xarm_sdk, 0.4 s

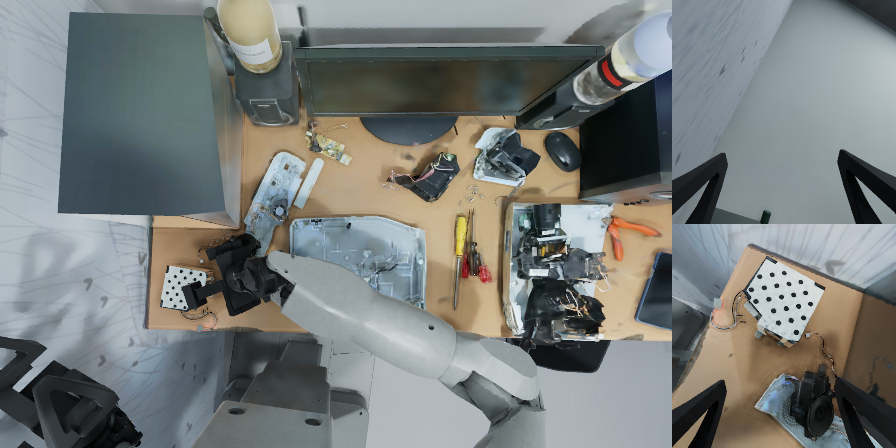R 315 159 120, -19 56 -81, 90 44 9, 88. L 257 231 556, 68 11 73, -19 -93 31, 90. Camera 411 -58 957, 5 1 -100, 13 -99 0
right.set_servo_cartesian([315.1, 158.9, 120.2, 173.7, -35.9, 119.6])
right.set_gripper_position(830)
left.set_servo_cartesian([256.9, 230.7, 556.3, 23.4, -37.5, 153.6])
left.set_gripper_position(847)

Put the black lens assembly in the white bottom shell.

right.set_servo_cartesian([359.8, 117.6, 111.8, 177.6, -41.5, 93.6])
right.set_gripper_position(846)
left.set_servo_cartesian([256.8, 230.7, 556.5, 23.4, -37.5, 153.6])
left.set_gripper_position(844)
